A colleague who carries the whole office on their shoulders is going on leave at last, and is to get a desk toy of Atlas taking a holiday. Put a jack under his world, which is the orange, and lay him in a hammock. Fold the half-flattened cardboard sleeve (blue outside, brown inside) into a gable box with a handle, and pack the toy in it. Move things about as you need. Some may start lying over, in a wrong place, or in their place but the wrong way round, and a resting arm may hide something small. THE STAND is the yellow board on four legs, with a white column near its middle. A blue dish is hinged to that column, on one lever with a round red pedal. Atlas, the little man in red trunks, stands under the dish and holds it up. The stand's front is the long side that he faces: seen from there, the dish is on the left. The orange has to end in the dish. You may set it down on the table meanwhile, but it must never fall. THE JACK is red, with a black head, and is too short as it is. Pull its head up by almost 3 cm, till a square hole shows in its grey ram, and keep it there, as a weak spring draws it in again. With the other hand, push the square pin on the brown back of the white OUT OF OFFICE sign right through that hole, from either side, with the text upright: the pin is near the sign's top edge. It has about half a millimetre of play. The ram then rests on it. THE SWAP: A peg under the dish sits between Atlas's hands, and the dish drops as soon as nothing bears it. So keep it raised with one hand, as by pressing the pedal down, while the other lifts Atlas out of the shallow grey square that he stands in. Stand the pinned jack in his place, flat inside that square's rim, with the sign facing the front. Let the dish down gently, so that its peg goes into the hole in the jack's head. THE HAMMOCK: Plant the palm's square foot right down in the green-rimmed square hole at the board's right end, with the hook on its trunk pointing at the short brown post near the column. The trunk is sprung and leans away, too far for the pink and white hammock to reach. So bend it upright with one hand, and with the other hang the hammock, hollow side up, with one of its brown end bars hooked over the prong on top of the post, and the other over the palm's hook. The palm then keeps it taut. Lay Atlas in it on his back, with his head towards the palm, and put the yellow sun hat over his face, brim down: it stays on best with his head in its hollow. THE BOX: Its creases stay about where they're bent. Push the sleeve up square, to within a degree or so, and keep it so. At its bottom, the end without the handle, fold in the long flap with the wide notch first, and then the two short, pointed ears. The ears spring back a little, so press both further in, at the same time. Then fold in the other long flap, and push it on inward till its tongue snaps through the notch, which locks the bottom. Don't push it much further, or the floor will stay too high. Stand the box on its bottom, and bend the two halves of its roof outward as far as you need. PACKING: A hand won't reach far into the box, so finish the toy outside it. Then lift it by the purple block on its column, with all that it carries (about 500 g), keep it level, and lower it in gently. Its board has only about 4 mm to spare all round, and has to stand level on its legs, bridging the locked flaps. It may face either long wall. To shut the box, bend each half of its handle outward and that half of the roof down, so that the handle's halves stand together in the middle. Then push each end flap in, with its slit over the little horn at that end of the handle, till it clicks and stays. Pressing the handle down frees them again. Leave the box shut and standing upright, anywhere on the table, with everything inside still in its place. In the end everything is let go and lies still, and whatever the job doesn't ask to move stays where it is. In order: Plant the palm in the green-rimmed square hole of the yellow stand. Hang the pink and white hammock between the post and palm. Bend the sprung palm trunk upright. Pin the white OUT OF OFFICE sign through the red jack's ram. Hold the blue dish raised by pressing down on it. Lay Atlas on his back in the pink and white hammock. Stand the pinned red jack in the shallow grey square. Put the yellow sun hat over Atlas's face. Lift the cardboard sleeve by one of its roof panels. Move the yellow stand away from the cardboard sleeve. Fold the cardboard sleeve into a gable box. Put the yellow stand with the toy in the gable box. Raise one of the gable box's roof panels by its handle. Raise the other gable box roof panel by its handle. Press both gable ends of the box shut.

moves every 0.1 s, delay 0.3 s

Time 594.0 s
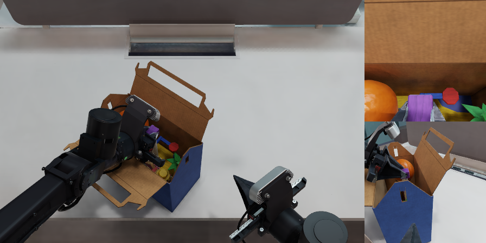C558 R522648311440520578579499561000 L480667347548559565579502439022

L499504504
L498505505
L498507505
L497510504
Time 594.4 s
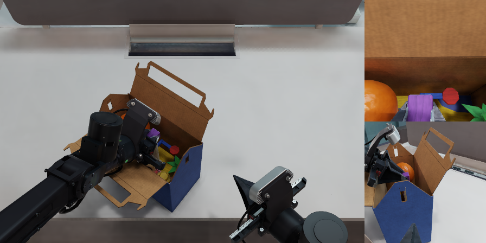C558 R522648311440520578579499561000 L481669347549559564579502438022

L497509504
L496509503499498502490
L496509502499498503490
L496510502499498503490
